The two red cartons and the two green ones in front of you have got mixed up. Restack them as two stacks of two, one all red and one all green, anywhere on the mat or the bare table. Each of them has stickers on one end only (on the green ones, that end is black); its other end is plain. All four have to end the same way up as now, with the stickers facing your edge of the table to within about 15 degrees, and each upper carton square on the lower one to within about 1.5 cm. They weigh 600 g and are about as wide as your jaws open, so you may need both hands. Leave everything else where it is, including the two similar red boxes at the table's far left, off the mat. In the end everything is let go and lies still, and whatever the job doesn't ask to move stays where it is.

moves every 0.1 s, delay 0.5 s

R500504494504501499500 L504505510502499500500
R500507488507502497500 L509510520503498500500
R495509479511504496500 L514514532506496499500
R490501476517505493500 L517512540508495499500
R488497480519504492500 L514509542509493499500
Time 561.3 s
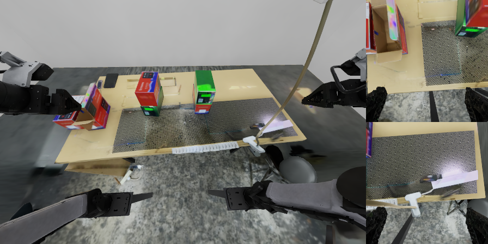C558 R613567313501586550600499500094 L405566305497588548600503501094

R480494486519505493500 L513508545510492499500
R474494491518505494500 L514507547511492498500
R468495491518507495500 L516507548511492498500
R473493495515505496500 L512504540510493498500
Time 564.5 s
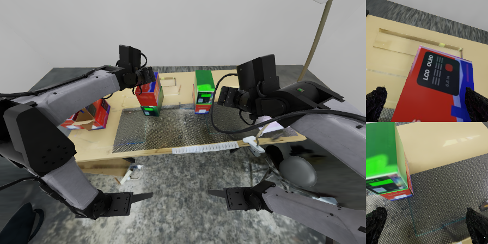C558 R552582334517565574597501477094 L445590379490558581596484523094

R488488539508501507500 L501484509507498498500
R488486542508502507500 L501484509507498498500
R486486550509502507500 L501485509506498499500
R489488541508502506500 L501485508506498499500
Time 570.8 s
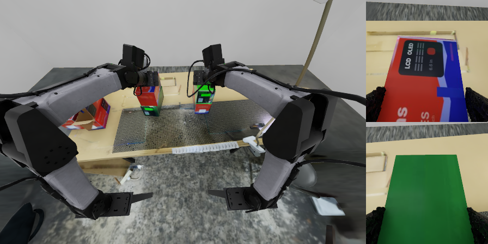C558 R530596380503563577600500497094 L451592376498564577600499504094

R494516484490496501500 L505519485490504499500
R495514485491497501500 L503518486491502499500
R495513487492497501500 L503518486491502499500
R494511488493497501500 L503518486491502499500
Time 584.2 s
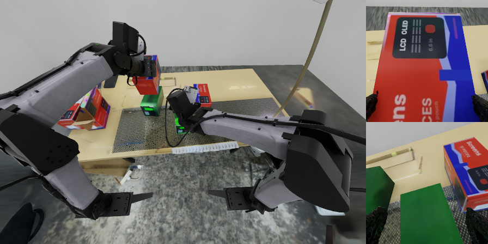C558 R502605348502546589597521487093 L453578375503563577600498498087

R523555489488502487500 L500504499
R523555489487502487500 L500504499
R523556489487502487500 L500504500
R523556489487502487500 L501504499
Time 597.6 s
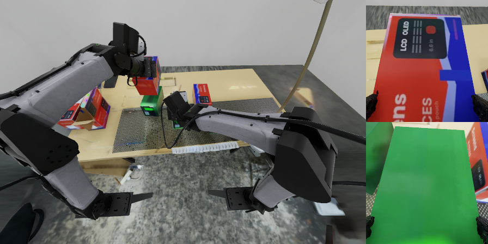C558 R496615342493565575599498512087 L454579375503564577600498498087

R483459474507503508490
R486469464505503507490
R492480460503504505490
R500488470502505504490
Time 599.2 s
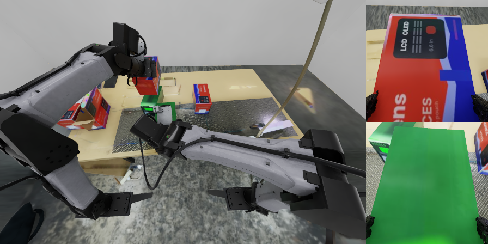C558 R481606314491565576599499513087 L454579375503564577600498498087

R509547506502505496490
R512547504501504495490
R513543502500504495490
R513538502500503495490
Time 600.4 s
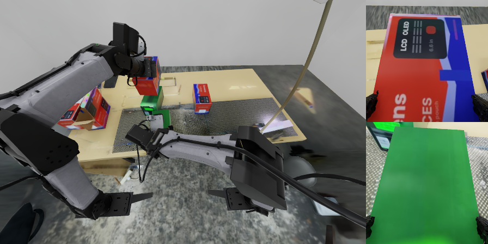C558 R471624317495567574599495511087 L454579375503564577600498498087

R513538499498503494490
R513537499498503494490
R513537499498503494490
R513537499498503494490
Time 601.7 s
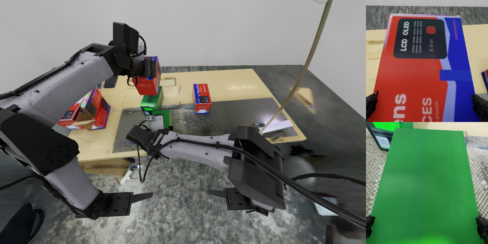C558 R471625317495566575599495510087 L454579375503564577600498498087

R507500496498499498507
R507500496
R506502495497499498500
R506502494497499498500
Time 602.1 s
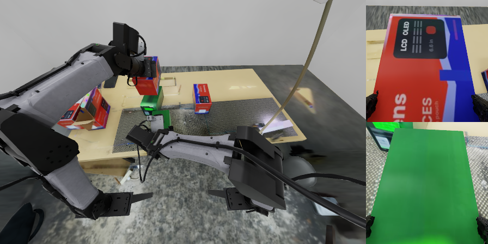C558 R471625317495566575599495510088 L454579375503564577600498498087

R506503494496498498500
R503488494498498502500 L501499499500502500490
R500474494499498507500 L502497498500505500490
R499469494499497508500 L502497498500506500490
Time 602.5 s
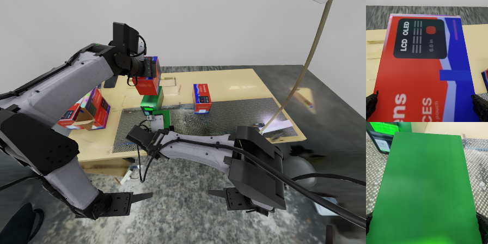C558 R471625318496565576599495509094 L454579375503564577600498498087

R499457494500497511500 L505495493500510500490
R500453494501497511500 L508493488500512500490
R501461493500497509500 L509492486500513500490
R512473492499492503500 L519491477500516500490
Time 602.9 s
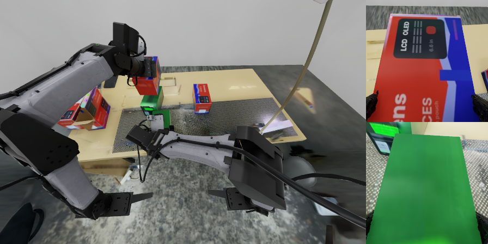C558 R471624318496564577600496509094 L454579375503564577600498497087

R522483491498488497500 L528493469500520501490
R535491489498484493500 L534497464499522501490
R540494489497482491500 L539501464500524501490
R538497490497482492500 L540503467500524500490
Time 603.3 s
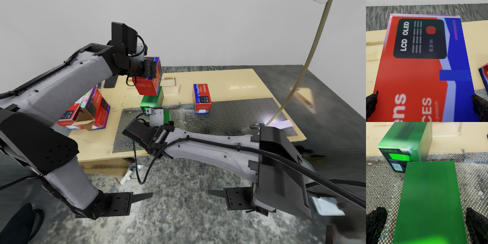C558 R470610319488559580599508509094 L455579374508564576600498491087

R536498490497482493500 L540506467500523500490
R535501488497481493500 L538504469501523499490
R536503488496480493500 L537502469502522499490
R536502487496480494500 L538499468502523498490
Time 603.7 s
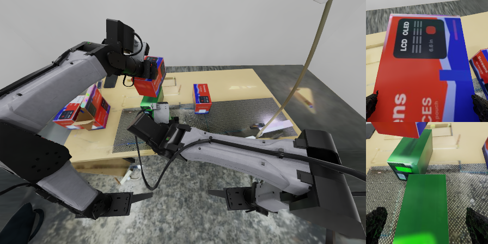C558 R477601318483555582598510514094 L459576369517564574597500477087

R535501487496479494500 L540498467503523497490
R533503485496479495500 L540498467502523497490
R532504484496478495500 L540501464501524497490
R532505482495478494500 L540503463501524498490
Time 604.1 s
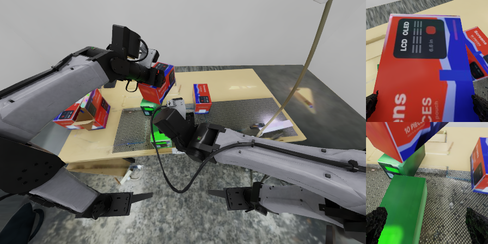C558 R491596318478553582597505523094 L469580360530567567591500459087

R530506481495478494500 L538506461500523498490
R530506479494477494500 L539507459499524498490
R530511477493476493500 L539508458498524498490
R529514475492476493500 L537508457497524498490
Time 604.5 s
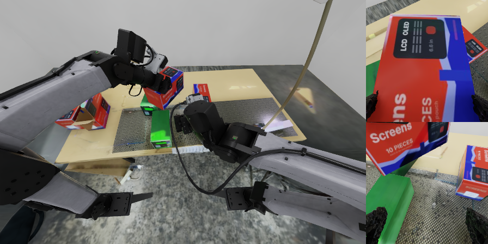C558 R506591319472551581595502532094 L478580353541568561583500444087

R526513475492475494500 L536513457496524499490
R524511475492474495500 L536519456494524500490
R521509475492474496500 L534524456492523501490
R519506474493473497500 L534533457490524502490
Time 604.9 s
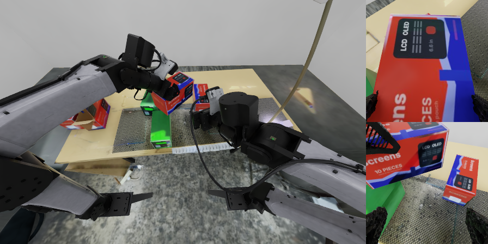C558 R519584320466547581592499539094 L488582345551568553571501430087

R517499474494472499500 L533541459489524503490
R515492475496473501500 L532548463488524504490
R500494474496475503500 L533556465487526504490
R484501474495477504500 L533559465486529504490
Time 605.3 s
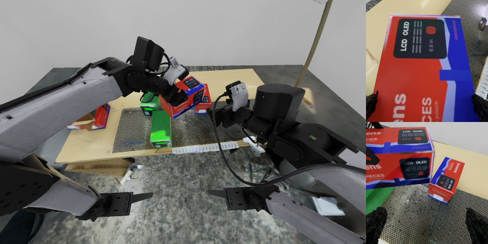C558 R535581321462547580589494545094 L498581337560567544558502418087

R476507475493479505500 L525559472487532502490
R478508478493483505500 L518555479488533499490
R481506481493486505500 L508554483488533497490
R482506482493488505500 L500556484486532497490
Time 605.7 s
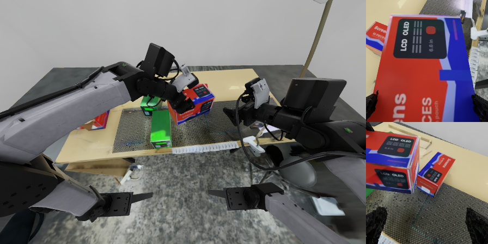C558 R549578321459550577585490552094 L507585329565569532543502410087

R483505483493489506500 L495549483486527498490
R484505484494489506500 L494551477485524498490
R484505484494489506500 L495549470483522498490
R484505484494489506500 L497546466482521497490
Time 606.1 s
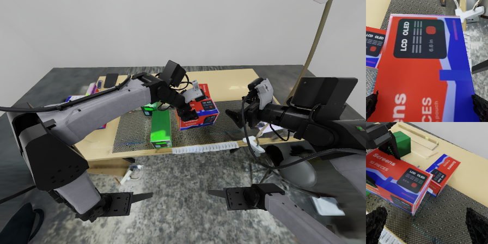C558 R549578319453550573580489559094 L513599327567573515523499403087

R484505484494489506500 L498535466482517497490
R484505484494489505500 L496532467482512498490
R485505485494490505500 L495528467482508499490
R486505486494491505500 L495529468482506499490
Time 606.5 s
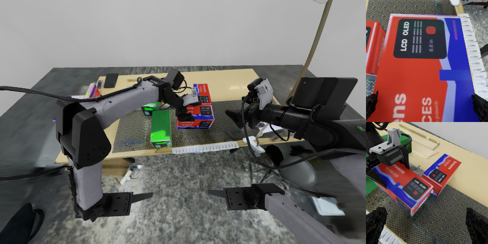C558 R548578319453550572579489560094 L512613332567574501501500400087

R487504486494491505500 L494532468481505500490
R487504487495491505500 L494535468481505500490
R487503487495491505500 L493538467481505501490
R486503487495491505500 L492540467481505502490
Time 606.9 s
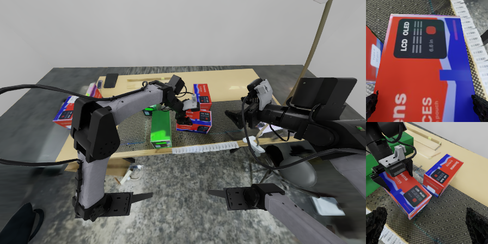C558 R548578319451550571578490561094 L512620331567574494490501400087

R487503487495491505500 L491543467481504503490
R487503487495491505500 L491545467481504504490
R487503487495491505500 L491545466481504504490
R487503487495491505500 L490544466481504505490
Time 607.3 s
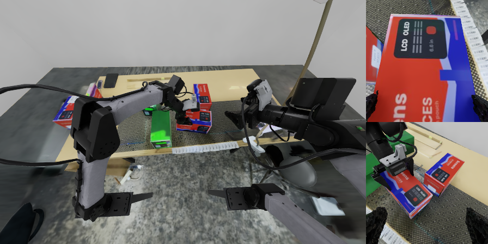C558 R548579318451551571578490561094 L512620331567574494490502401087

R487503487495491505500 L490544466481504505490
R488502489496492505500 L489544466480504506490
R489501491497493504500 L489544466480504506490
R490501491497494504500 L489544466481504506490
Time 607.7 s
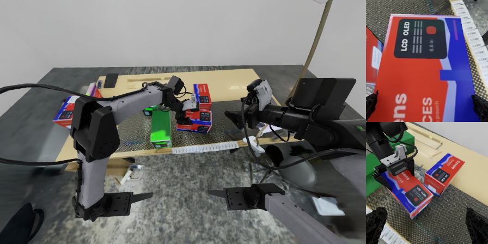C558 R547579318451551571578490562094 L513621332568573494489502401087

R490501491497494504500 L490544465481504506490
R490501491497494504500 L489544466480504506490
R491501492497494504500 L489544466480504506490
R491501492497494504500 L489543466480504506490
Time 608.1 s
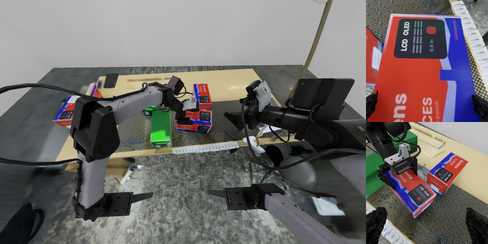C558 R547579317449551569577492563094 L513621332569572494489502401087

R491501492497494504500 L489543465480504506490
R490501491497494504500 L490544465480504506490
R490501491497494504500 L489543466480504506490
R491501492497494504500 L489543465480504506490
R492500493497495504500 L489544465480504506490
R492500493497495503500 L489543465480504506490
R492500493498495503500 L489543465480504506490
R493500494498495503500 L489543465480504506490
R493500494498496503500 L489544465480504506490
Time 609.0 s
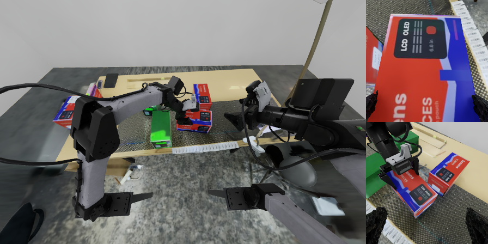C558 R546579317448551568576492564094 L513621332569572494489502401087

R493500494498495503500 L489543465480504506490
R493500494498495503500 L489542466481504506490
R493500494498496503500 L489542467481503507490
R493500494498496503500 L489542466481503507490
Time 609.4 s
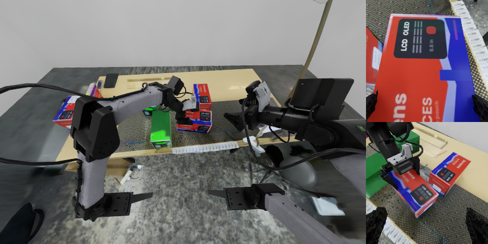C558 R546579317447551568576493564094 L513621332569572494489503401087

R493500494498496503500 L489541466481503507490
R494500494498496503500 L489541467482503507490
R493500494498496503500 L489541466482503507490
R493500494498496503500 L489541466482503508490
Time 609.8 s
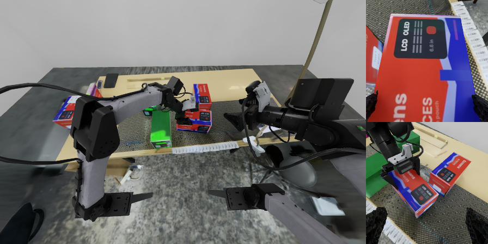C558 R546579316447551568576493565094 L513621332570571494489502401087

R493500494498496503500 L489540466482503508490
R494500494498496503500 L488537469482502508507
R494500495498496503500 L486534472482501507500
R489505497498493503500 L486534472482501507514
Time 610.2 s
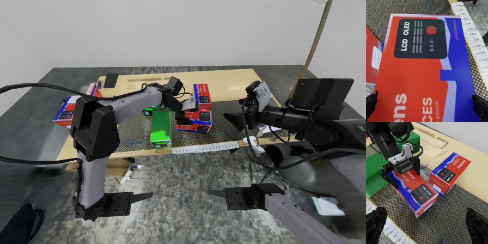C558 R546579316447551568576493565094 L512621332570571493489502401087

R484510499499489503500 L486534471482501507506
R480517502499486503500 L490519475486502505500
R476520503501483503500 L491505479491501503500
R476521502502483503500 L492496483494501501500
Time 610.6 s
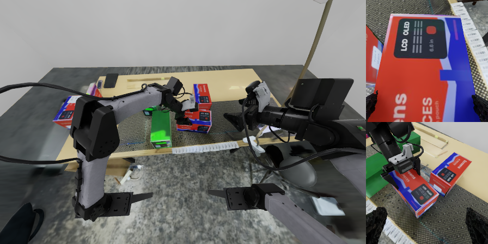C558 R546579316447551567576493565094 L512622332571570493489502401088

R472523502503481503500 L493481484497501499500
R470522503504479504500 L494468485500501498500
R470520503505479504500 L494463486501501497500
R468522504506476504500 L491470486499496498500
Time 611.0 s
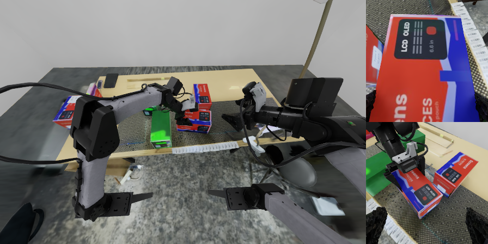C558 R543582317443552563572495569094 L512622332571570493489502401093

R464523504507474504500 L489486486495490499500
R461524507508471505500 L480508488488484502500
R461521508509470505500 L472525491482478504500
R462517510511470505500 L466531499480474504500
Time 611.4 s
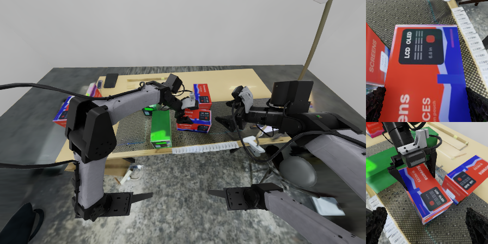C558 R537588320434551554561496579094 L513615333573569497489507401094

R461510512514470506500 L460530505481472503500
R462511510513469506500 L458527510483471501500
R463518506510469505500 L457527511484470500500
R467521503509469505500 L457530511484470500500
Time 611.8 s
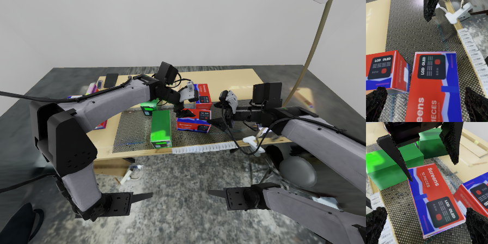C558 R529598323423550540543495590094 L512601334579561509498518402094

R471523497506470504500 L456533512485470500500
R480515489503477504500 L456535513485471500500
R488507484499485504500 L455536513486470500500
R493502479496490504500 L454535514486470500500
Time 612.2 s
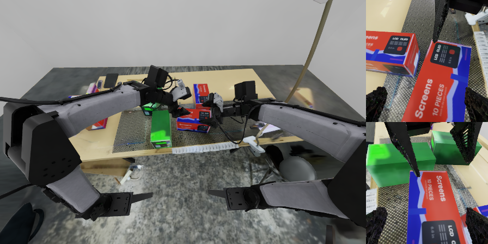C558 R519605330414546523519487597094 L503602339577559524523511403094

R494500482494493504500 L454535513487470500500
R493500484494495504500 L453531514488470499500
R493501485493496504500 L453529514489470499500
R494501486493496504500 L453528515489470499500
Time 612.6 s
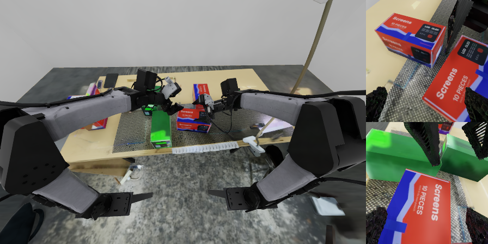C558 R511611335411545508496476597094 L492603346571557542548505413094

R494501486493496504500 L452527516489469498500
R494501486493496504500 L452529516489469498500
R494501486493496504500 L451532516489469498500
R494501486493496504500 L453536517488469498500
